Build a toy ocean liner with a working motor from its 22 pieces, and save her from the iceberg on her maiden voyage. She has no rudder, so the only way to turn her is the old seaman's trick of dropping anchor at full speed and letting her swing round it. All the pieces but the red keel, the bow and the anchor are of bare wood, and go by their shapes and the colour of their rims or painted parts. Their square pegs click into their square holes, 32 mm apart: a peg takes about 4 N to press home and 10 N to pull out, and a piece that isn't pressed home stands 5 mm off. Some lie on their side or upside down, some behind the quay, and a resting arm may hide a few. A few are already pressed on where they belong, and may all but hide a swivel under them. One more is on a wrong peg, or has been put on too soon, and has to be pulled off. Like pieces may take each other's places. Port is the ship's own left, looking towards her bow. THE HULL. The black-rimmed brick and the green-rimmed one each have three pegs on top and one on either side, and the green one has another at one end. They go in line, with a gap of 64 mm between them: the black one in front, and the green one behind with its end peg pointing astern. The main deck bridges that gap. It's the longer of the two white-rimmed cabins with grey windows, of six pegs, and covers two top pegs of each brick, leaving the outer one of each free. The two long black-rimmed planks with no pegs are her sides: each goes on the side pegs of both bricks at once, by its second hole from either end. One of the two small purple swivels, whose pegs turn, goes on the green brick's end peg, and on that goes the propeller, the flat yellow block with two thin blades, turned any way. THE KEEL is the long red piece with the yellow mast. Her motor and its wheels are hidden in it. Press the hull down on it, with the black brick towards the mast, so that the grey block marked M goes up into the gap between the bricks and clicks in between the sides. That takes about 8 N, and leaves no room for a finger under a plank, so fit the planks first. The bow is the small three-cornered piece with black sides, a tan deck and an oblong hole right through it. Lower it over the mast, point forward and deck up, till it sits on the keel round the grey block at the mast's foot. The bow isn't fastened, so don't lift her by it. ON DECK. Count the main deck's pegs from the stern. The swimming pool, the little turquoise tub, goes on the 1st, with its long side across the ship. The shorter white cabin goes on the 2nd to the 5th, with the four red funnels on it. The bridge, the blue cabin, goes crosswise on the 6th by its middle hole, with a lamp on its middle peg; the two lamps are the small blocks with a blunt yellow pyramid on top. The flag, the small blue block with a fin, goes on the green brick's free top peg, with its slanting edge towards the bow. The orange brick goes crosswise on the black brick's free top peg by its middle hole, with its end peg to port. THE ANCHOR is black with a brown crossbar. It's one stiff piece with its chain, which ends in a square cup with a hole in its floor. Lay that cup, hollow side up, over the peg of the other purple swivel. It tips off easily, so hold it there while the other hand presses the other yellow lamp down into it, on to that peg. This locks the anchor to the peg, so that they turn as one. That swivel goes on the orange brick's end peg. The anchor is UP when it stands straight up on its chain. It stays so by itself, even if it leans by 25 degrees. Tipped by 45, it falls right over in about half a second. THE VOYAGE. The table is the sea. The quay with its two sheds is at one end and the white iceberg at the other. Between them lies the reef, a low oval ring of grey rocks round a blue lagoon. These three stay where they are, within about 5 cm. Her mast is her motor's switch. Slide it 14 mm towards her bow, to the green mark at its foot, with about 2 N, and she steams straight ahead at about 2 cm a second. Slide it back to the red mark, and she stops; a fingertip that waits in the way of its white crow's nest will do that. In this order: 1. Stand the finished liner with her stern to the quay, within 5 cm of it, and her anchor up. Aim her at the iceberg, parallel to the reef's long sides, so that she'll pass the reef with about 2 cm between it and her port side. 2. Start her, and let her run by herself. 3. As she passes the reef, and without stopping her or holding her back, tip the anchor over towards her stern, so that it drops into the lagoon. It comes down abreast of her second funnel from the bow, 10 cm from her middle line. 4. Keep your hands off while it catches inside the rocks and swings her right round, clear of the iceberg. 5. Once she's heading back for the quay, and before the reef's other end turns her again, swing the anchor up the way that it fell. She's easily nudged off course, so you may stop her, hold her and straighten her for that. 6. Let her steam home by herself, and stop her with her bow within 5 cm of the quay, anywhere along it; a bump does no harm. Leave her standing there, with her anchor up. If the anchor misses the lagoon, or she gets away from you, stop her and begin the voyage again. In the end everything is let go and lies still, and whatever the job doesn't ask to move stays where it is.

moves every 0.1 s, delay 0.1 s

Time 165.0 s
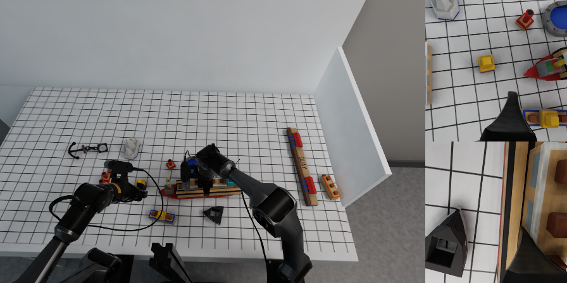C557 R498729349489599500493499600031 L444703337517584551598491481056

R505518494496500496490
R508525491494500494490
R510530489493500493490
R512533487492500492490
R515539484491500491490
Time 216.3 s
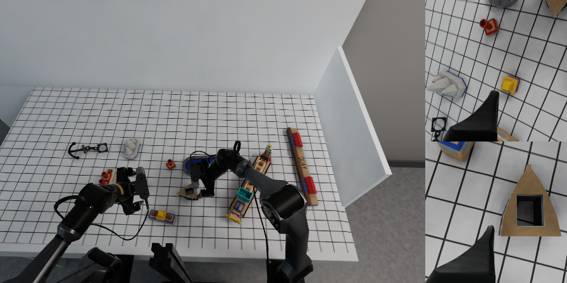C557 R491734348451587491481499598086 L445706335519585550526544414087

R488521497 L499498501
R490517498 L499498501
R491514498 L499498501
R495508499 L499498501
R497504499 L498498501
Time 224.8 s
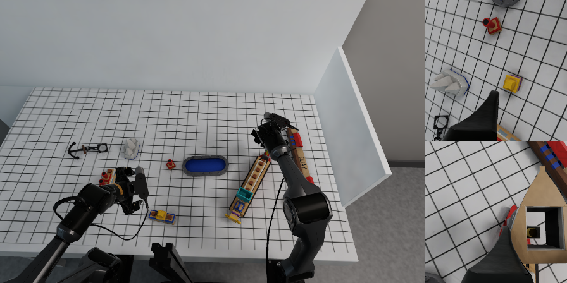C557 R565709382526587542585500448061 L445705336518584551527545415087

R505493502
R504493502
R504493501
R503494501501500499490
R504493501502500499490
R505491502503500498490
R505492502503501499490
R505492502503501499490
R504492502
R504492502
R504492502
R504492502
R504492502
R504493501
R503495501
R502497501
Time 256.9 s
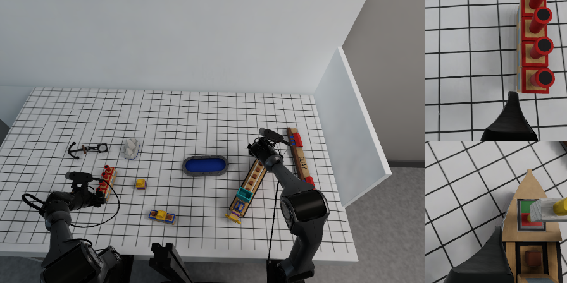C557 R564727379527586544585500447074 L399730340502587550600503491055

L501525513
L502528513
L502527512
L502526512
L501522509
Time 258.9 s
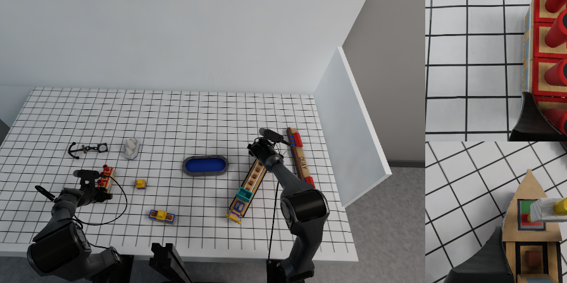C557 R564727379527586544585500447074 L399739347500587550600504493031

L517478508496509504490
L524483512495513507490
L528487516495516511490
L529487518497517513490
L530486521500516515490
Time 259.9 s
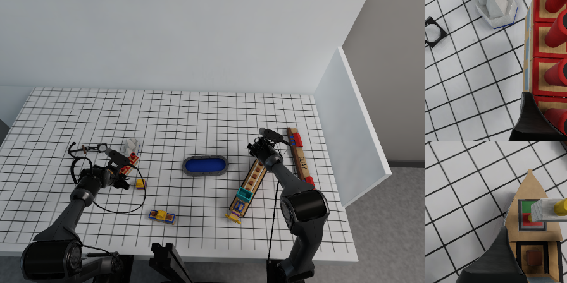C557 R562725380525586544584503446055 L421727358495587549585529456031

R480485498499503510500 L527488519507509507490
R473485497499504513500 L531486519509509507490
R470485496498504514500 L532486519509509506490
R467485496498504515500 L534484520511510505490
R466485495498503515500 L537483520512511504490
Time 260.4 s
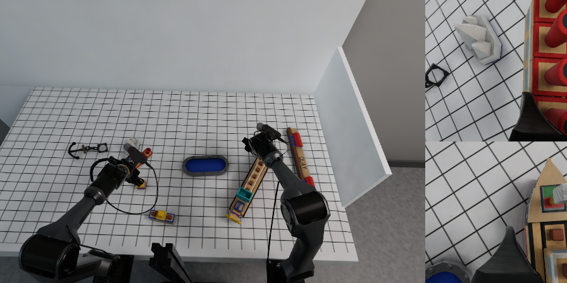C557 R552719379513590542579516441054 L433722364493582557575542449031

R466485495498502515500 L540483519512511503490
R464485494497502515500 L543483518513511502490
R463484493497501516500 L545483515513511501490
R462483492497501516500 L546483514513512500490
R461483491497500516500 L547485510512512499490
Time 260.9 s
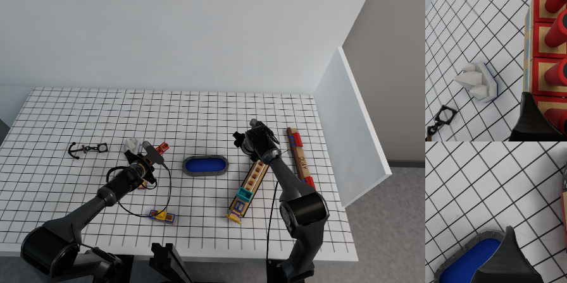C557 R538713378495592539572531438054 L448716368499572570564554445031

R460481490497500516500 L549487508512512498490
R462481490497499516500 L548490505511512497490
R462480489496499516500 L542495503509511496490
R461479489496498516500 L537500500507510496490
R462479488496498516500 L532506498505509497490
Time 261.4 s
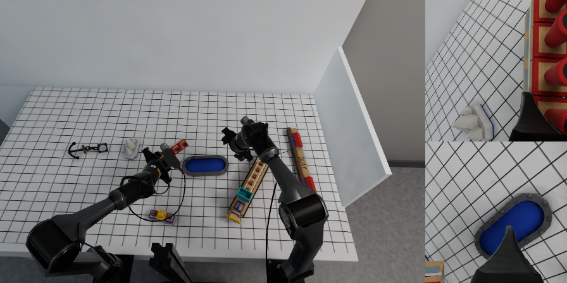C557 R522705375475590536565543438054 L465712370512561578557560444031

R461480487495497516500 L524511496502507498490
R461480486495496516500 L516513496500505498490
R461480485495496515500 L511514495499503499490
R460483484495495515500 L507511496
R462486484495495514500 L505507497
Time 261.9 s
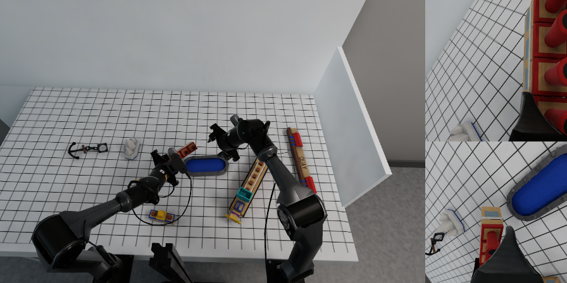C557 R507696370454584531557554438054 L471715369518559579555561442031

R465489485495496513500 L503505498
R474494490496497509500 L503504498
R479502493497497506500 L504504498
R482509496497498504500 L503504498
R483513497497498504500 L503505498
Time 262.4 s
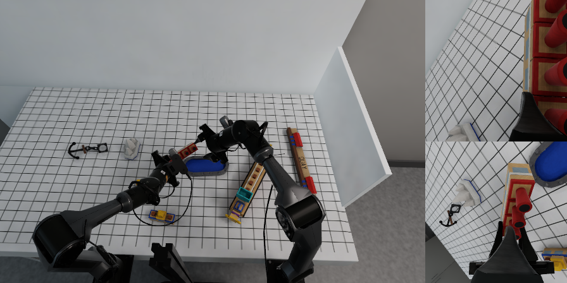C557 R496692365443578525553558438054 L471715369518559579555561442031

R485514499497499503500 L503504498
R488514500498499502500 L503504498
R492511501 L503504498
R493512502 L503504498
R493512504 L503504498
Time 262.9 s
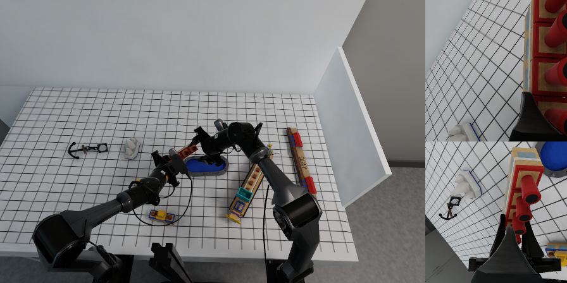C557 R492695364440577522552559438054 L471715369518559579555561442031

R492514504 L503504498
R493515505 L503504498
R494512504 L503504499
R496510503 L502503499
R497508502 L501502500
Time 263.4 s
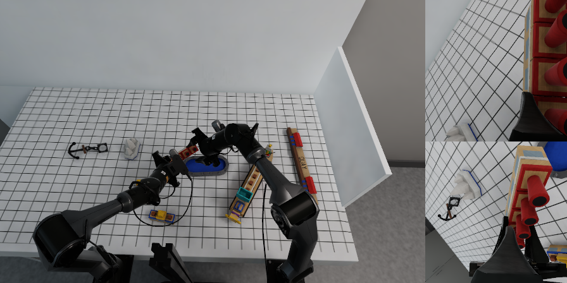C557 R490697365440577522553559438054 L472716368518559578554560442031

R498508502
R498508503
R498507503
R498507503
R498507503
R498507503
R498506503
R499506502
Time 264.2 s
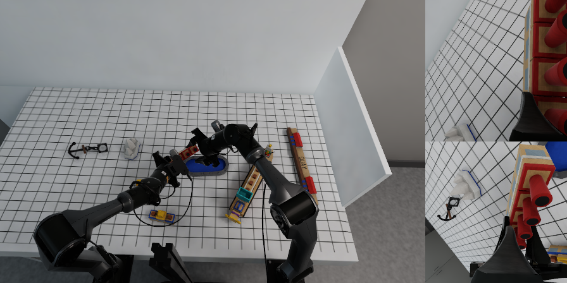C557 R490698365440577522552558438054 L472716368519559578554560441031

R500504501
R500503500
R500502500
R500502501
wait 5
R495508503499500501500
R490514505498500502500
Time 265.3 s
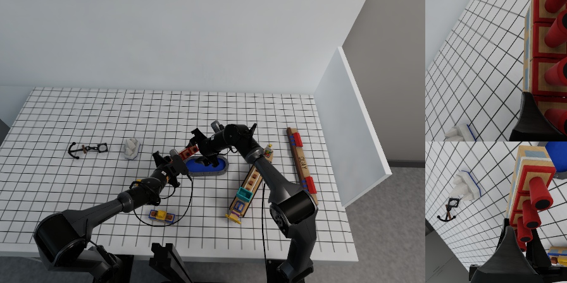C557 R490699365440577522552558438054 L472716368519559578554560441031

R487519507498500502500
R485520507497500502500
R484519506
R483516506
R484512506
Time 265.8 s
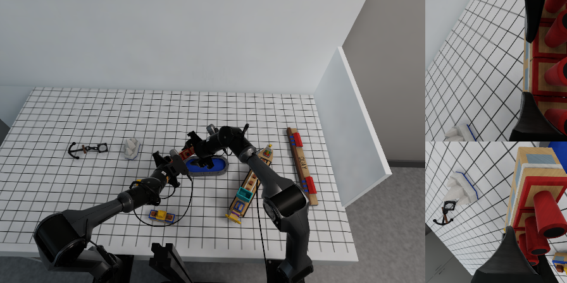C557 R484709368439577519551556435054 L472716368519559578554560441031

R485510506
R487508505
R489506504
R493502503
R496498502
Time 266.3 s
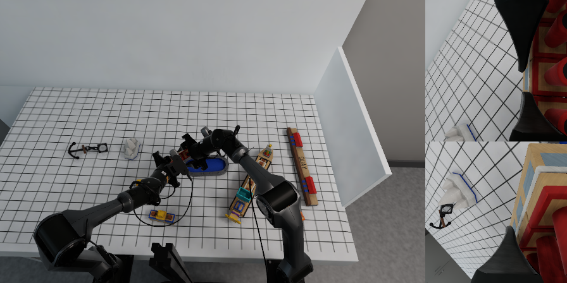C557 R480714369439577519551556435054 L472716368519559578554560441031

R498496502502500501464
R498496501502500501464
R498496501501500501479
R499497500500500500488
R499497499500500500488
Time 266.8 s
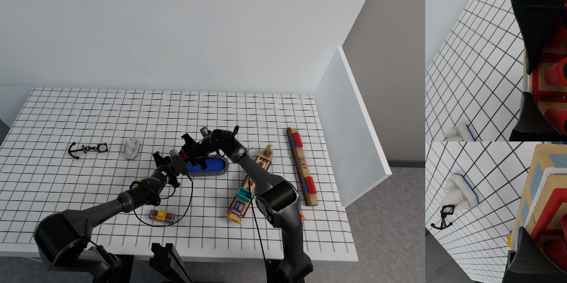C557 R479714370439576520551557436031 L472716368519560578554560441031

R499496499500500500488
R499497500
R499497499
R499497499 L500499500501500499522
R499497499 L500499500501500499522
R499496500 L500500499500500500514
R500495500
R500495500 L499501498
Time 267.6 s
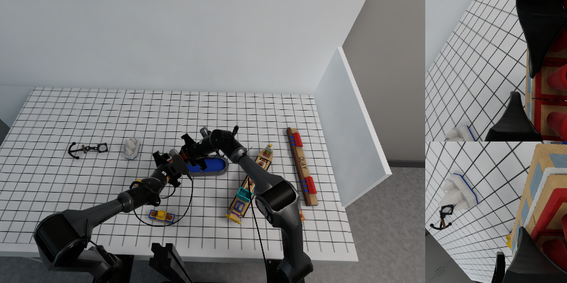C557 R479714370439577519551557435031 L472716369519559579554561442051

R500495500
R500495500
R500495500
R500495500 L498495491
R500495500 L496489484
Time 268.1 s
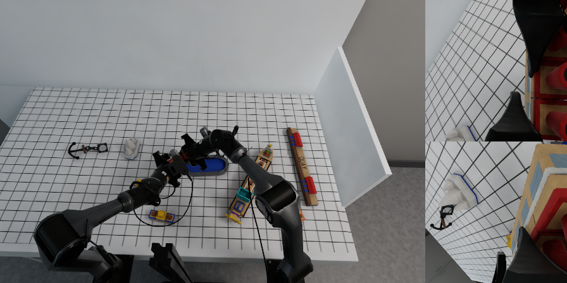C557 R479714370439577520550557435031 L472716368519559579554561441051

R500496500 L495486479
R500497499 L493487479
R500497499 L493490481
R500498499 L494495487
R500498500 L495497489
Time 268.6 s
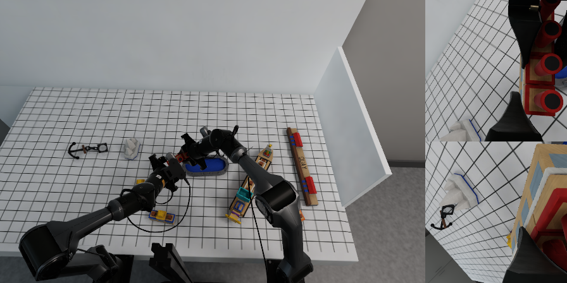C557 R479714370439577519551557435031 L471709361521558579555560441051

R500498500 L495498490
R500498499 L495497490
R500498500 L495497490
R500498500 L495497491
R500498500 L496498491
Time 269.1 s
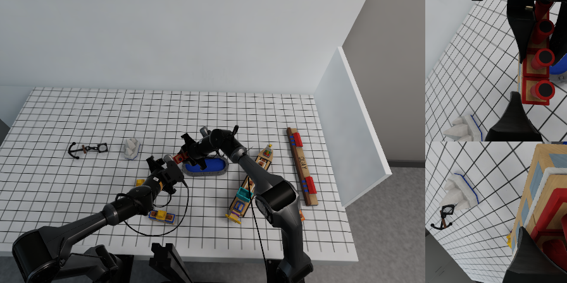C557 R479714370439577519551557435031 L470707358520558579555560441051

R500498500 L496499492
R500498500 L496500494
L497502496
L497503497
L498503497
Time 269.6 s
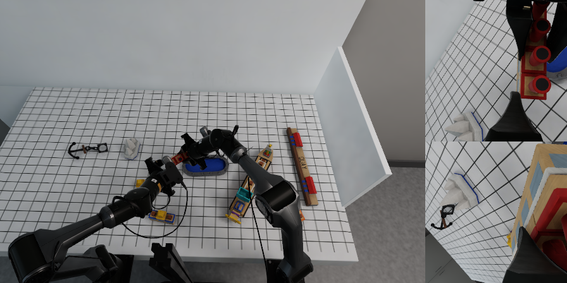C557 R479713370439577519551557435031 L470706356520558579554560441051

L498503498
L498502498
L497502498
L497502498
L498502498
L498503498
L498503498
L498502498
L497502498
L496499494
L495496490
R502497499503497499490 L496497491
R505494499506494497490 L496500494
R509493498511489494490 L497502496
R512495498514485492490 L498502497
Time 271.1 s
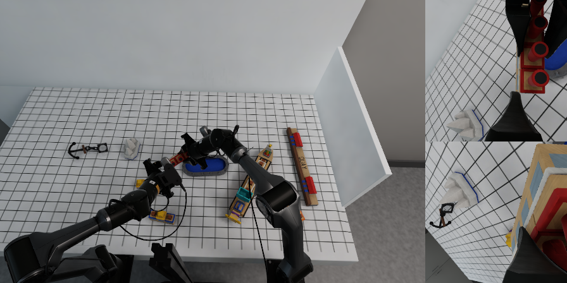C557 R480712370440577520555558440031 L469704354520558579555560442051

R513497498515483491490 L498503498
R514499497515482490490 L498503498
R515502497515482489490 L498503498
R516503497515482489490 L498503498
R517503497514481489490 L498503498
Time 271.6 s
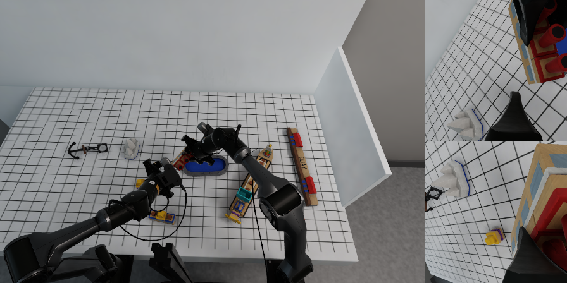C557 R485710369444580522574560469031 L469704354520558579554560442051

R517503496514481489490 L498503498
R518503497513481488490 L498503498
R519504498513482488490 L498502499
R519504499513482488490
R519504499513481488490
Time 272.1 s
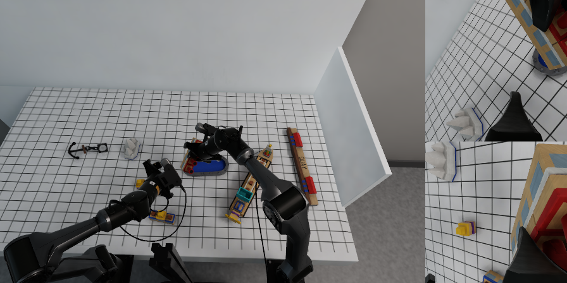C557 R491709368450584523586551500031 L469705354519559578554560441051

R519504499513481488490
R520504499512481488490
R520504499512481488490
R520504499512481488490
R520504499511481487490
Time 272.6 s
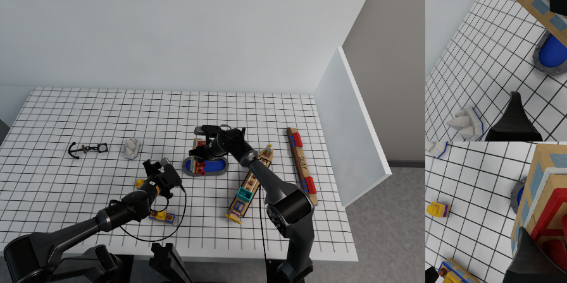C557 R497709367457587525588535531031 L468705354519559578554560441051

R520504499511481487490
R521504499511481487490
R521504498510481487490
R521503499510481486490
R520503499509480486490
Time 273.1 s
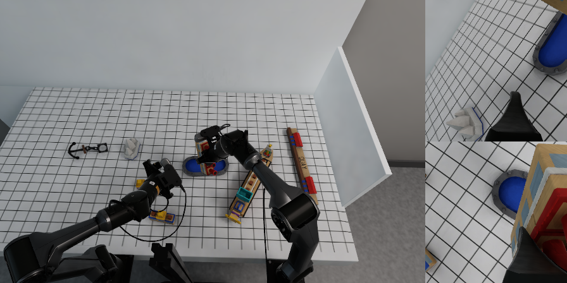C557 R504708366464589527580515557031 L468705354519559578554560441051

R521504499509480486490
R521504498509480486490
R521504498508480486490
R521503498508481486490
R521503498507481486490
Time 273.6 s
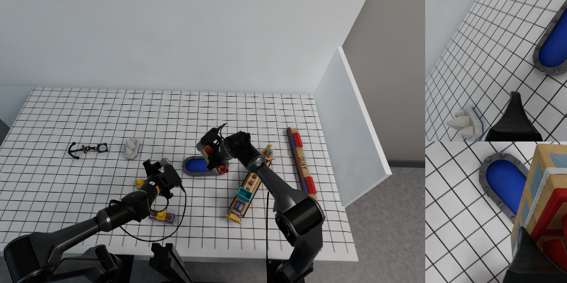C557 R511708365473592529562494578031 L468705354519559578554560441051

R522504498507480485490
R522504498507480485490
R522504498506480485490
R522504498506481485490
R522503498505480485490
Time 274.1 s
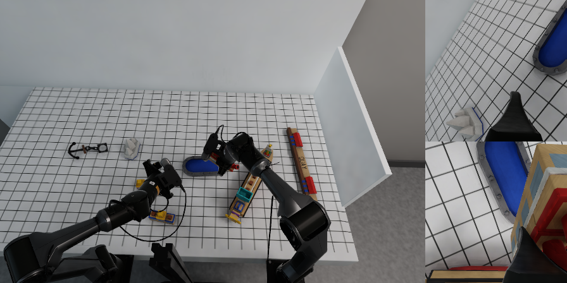C557 R518707364481593531535477591031 L468705354519559578554560441051

R522503498505480484490
R522503498505480484490
R522504498504481484490
R522504497504481484490
R522504497503481484490
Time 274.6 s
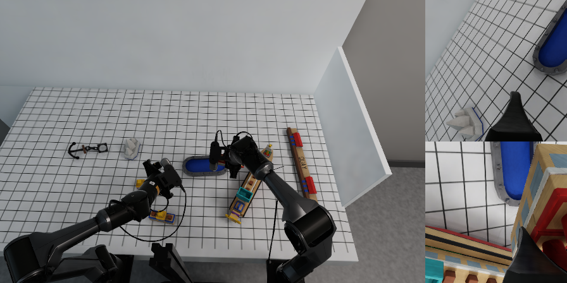C557 R525706362491594533504467594031 L468705354519559578554560441052

R522503497503480483490
R522503497503480483490
R522503497503481483490
R522504497502481483490
R521504497502481483490
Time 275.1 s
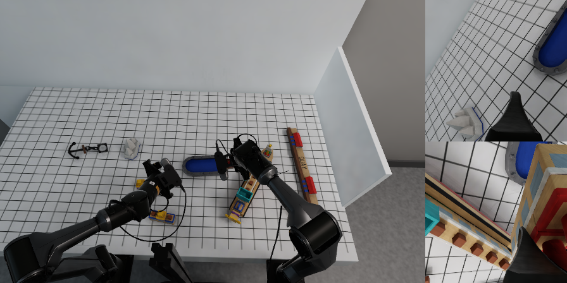C557 R532706361501593536471466589031 L468705354519559578554560441052

R520504497501480482490
R520504496501481482490
R520503496501481482490
R520504496500481482490
R519505495500480482490
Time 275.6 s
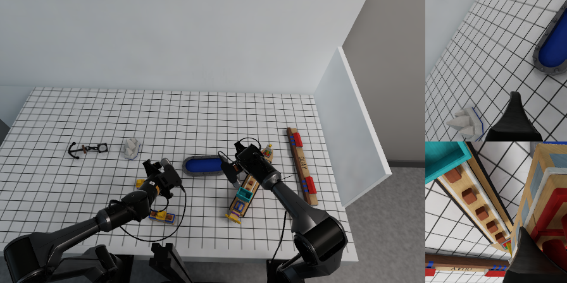C557 R539706359512591539443474578031 L468705354519559578554560441052

R518505495499480482490
R517506495499480482490
R515507496499481483490
R510507497500487488490
R507508497500489490490
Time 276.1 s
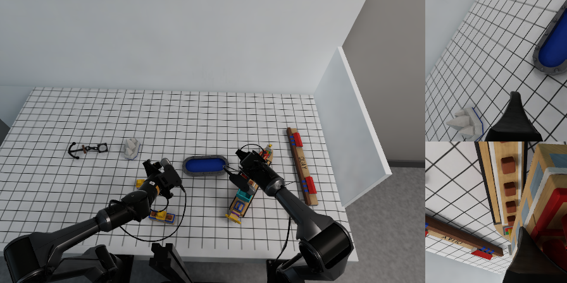C557 R546707356521588541422490561031 L468705354519559578554560441052

R505508497500490491490
R505509497500490492490
R504510497500492493490
R502511497500494495490
R501511497499495496490
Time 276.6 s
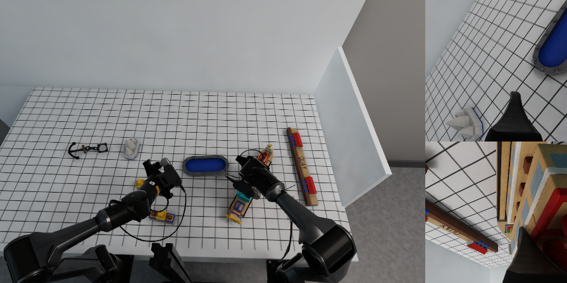C557 R547709355524587544416497554031 L468705354519559578554560441052

R500510497499497497490
R500507499500498498490
R500505500
R501505500
R501504500
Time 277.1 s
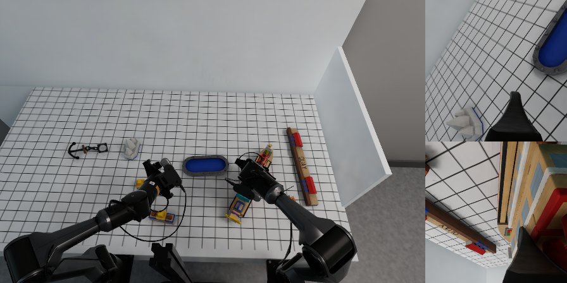C557 R547710354525586544415498552031 L468705354519559578554560441052

R501504500
R501504500
R500504500
R501504500
R500504500
R500503500
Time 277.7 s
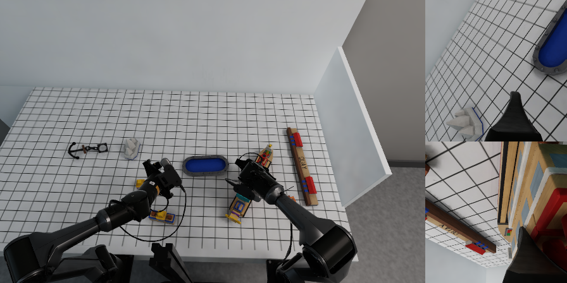C557 R547711354525586544414498551031 L468705354519559578554560441052

R500503500
R500503500
R500503500
R501503500
R500503501
R500502501
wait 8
R499504498
R498506496
R498505496
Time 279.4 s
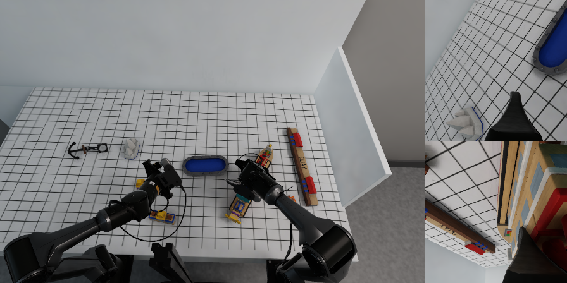C557 R547712353525586544414499551031 L468705354519559578554560441052

R498505497499499500490
R497505497
R498503497
R499502498
hold
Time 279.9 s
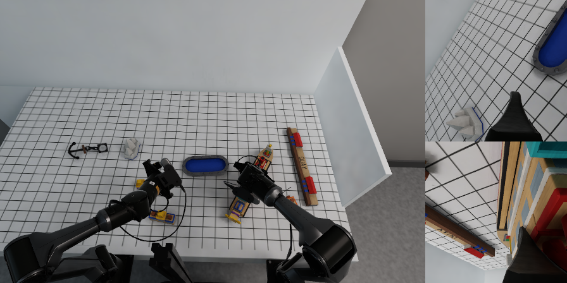C557 R546713352525586544414499550031 L468705354519559578554560441052

hold
hold
R499501499
R499501499
R499501499
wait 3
R500503499
R500504499
R500505500
R500505501
R500505500
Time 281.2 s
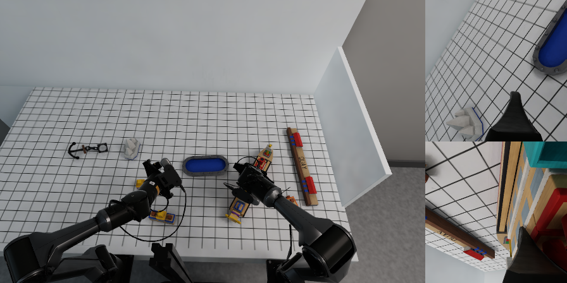C557 R546715352525586544414499550031 L468705354519559578554560441052

R501505500
R503510497498500498490
R505516493496501497490
R507522489493502496490
R508527486491502495490
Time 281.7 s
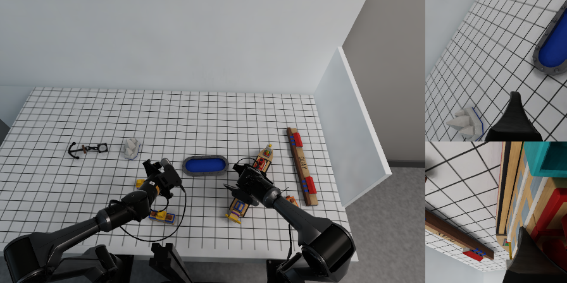C557 R546716352525586545413499550031 L468705354519559578554560441052

R510533482489503495490
R513538479487503494490
R514540476486504493490
R516543473484504492490
R518548469482505492490
